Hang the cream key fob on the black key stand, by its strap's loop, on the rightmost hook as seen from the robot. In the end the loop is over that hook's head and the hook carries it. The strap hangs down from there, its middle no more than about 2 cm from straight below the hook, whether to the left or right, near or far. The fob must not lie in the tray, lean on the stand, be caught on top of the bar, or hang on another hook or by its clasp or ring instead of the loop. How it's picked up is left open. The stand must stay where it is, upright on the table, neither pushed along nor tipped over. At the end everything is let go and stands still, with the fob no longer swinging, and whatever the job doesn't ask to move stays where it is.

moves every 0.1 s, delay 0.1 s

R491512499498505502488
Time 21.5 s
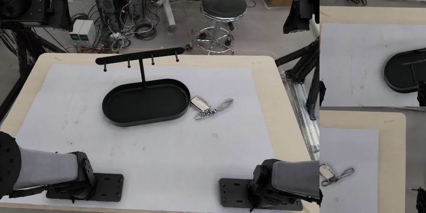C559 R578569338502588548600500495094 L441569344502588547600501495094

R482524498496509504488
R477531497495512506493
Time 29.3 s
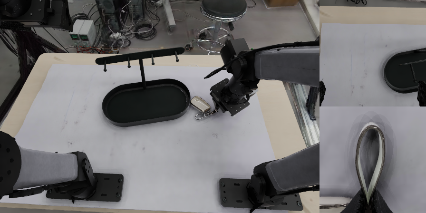C559 R548641333492599514553516417010 L441569344502588547600501495094

R498462501507497497491
R496453500513494494491
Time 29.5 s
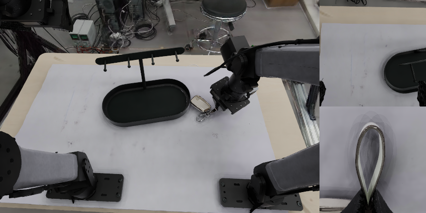C559 R548638334492598515553517417010 L441569344502588547600501495094

R495451497518490491491
R495453497519489489491
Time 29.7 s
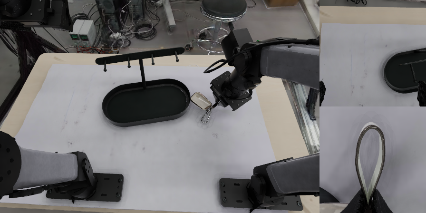C559 R546630334493597525558524422010 L441569344502588547600501495094

R496459498520490487491
R497462499521490486491
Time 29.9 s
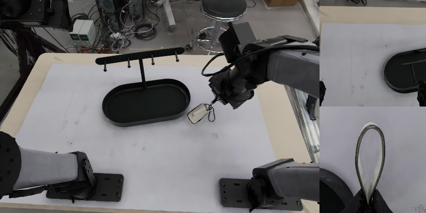C559 R544623334495594534564529429010 L441569344502588547600501495094

R497464500522491485491
R497465501523491485491
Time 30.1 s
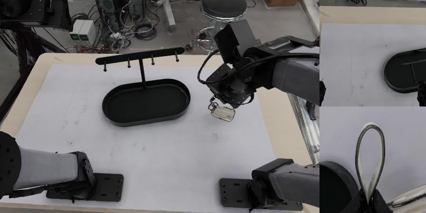C559 R542618333498590544569533436010 L441569344502588547600501495094

R496469502523492485491
R496471503524492485491
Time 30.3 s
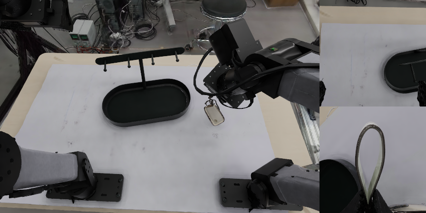C559 R539613332500585553575535444010 L441569344502588547600501495094

R495471506525493485491
R494470508527493486491
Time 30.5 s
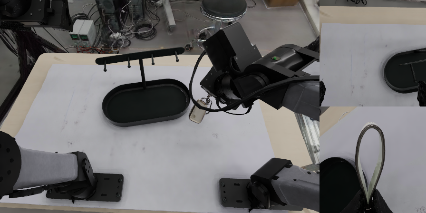C559 R538610332501580561581535452010 L441569344502588547600501495094

R492469509528493486491
R491469509529493487491
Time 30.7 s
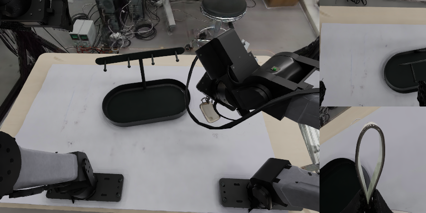C559 R535607331502572569586534461010 L441569344502588547600501495094

R489468510529493487491
R489468510529494487491
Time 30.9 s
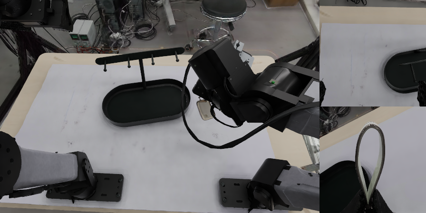C559 R533604331502564577590532471010 L441569344502588547600501495094

R488469510529494486491
R487470510529493486491
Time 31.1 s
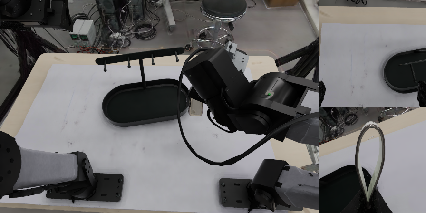C559 R530602332501555583594528480010 L441569344502588547600501495094

R487472509528493487491
R486472508528493487491
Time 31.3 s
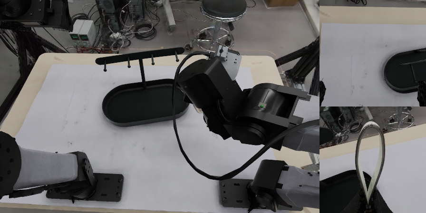C559 R527601333500546589597522489010 L441569344502588547600501495094

R486473508527492488491
R486475507526492489491
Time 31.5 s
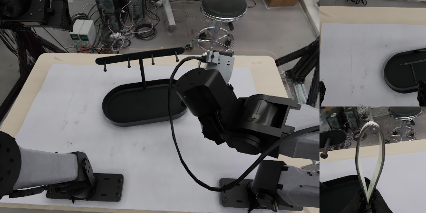C559 R525600333497537593599514497010 L441569344502588547600501495094

R487477507524493491491
R487478506523493492491
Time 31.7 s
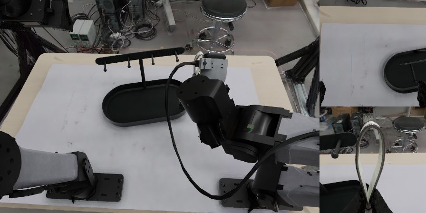C559 R523600334495528596600507503010 L441569344502588547600501495094

R487481505521493493491
R488483504520492493491
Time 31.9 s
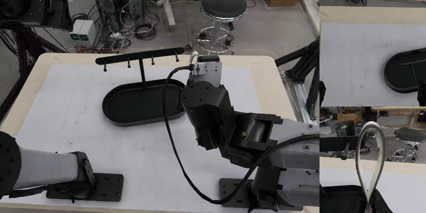C559 R521600335492521597600500508010 L441569344502588547600501495094

R487487503518492495491
R486490503517492496491
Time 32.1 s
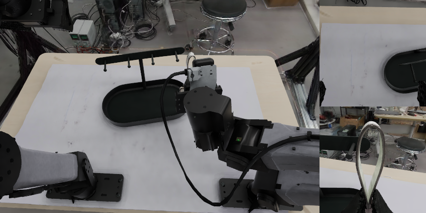C559 R520601335490516598599493511010 L441569344502588547600501495094

R487493503513493500491
R490493503510495503491
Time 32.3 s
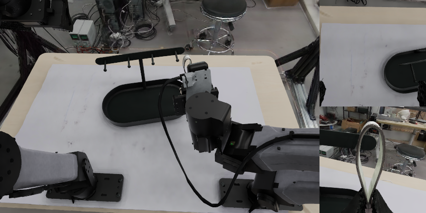C559 R518604336488513598598486514010 L441569344502588547600501495094

R492490503508496507491
R494492502506497507491
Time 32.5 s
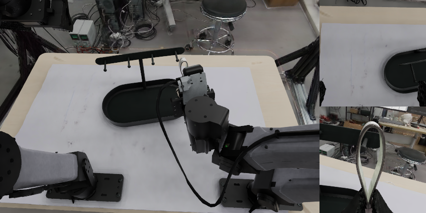C559 R517604336486510598598486515010 L441569344502588547600501495094

R496495501505498506491
R497497501504498505491
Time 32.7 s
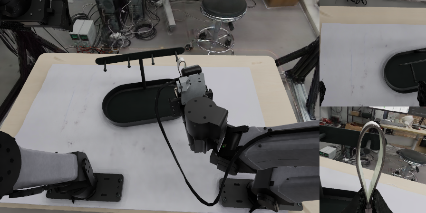C559 R516605336485509598598487516010 L441569344502588547600501495094

R498499501504498505491
R498499501503498505491
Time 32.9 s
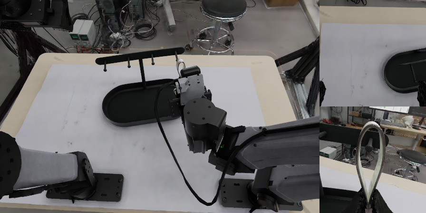C559 R515606337485509598598487516010 L441569344502588547600501495094

R499497501503499505491
R500493501503499505491
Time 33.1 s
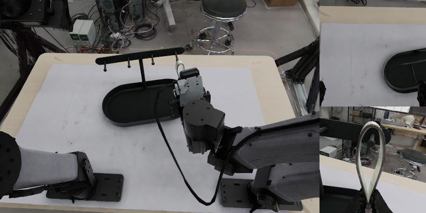C559 R515607337485510598598487516010 L441569344502588547600501495094

R500492500504499505491
R501492500503499505491
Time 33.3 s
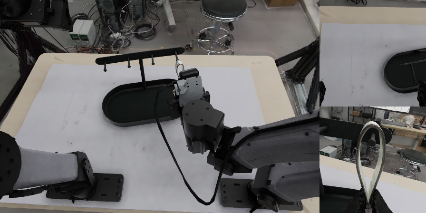C559 R515607337485509598598487516010 L441569344502588547600501495094

R501492500503499505491
R501493500503499504491
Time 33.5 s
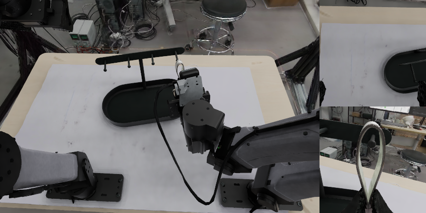C559 R515607337485509598598488516010 L441569344502588547600501495094

R501493500503499504491
R500494500502499503491
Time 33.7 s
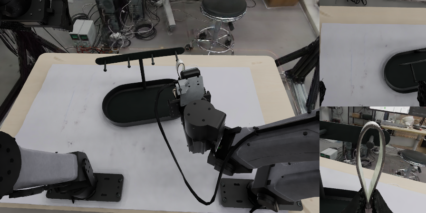C559 R516606337484507599598490516010 L441569344502588547600501495094

R499496500
R499498500
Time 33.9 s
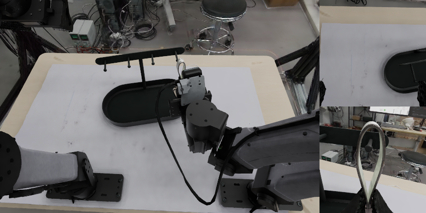C559 R516606337484506599598491516010 L441569344502588547600501495094

hold
hold
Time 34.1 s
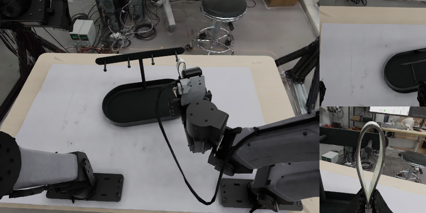C559 R515605337484506599598491517010 L441569344502588547600501495094

hold
R499503501500502500491
R498506502500504500491
R496508504500506501491
R497507506500509501491
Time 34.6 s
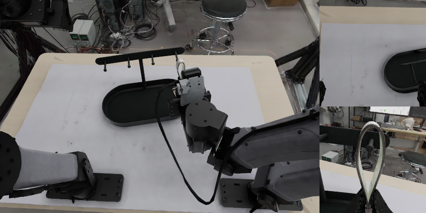C559 R515608337485507599598489516010 L441569344502588547600501495094

R498500507501510503491
R497493507502508505491
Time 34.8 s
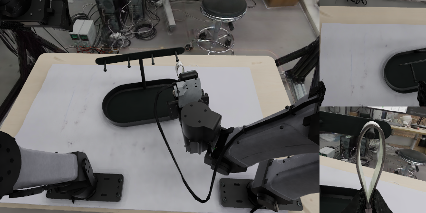C559 R515610339489508599598487512010 L441569344502588547600501495094

R497493507502505505491
R498495507501504504491
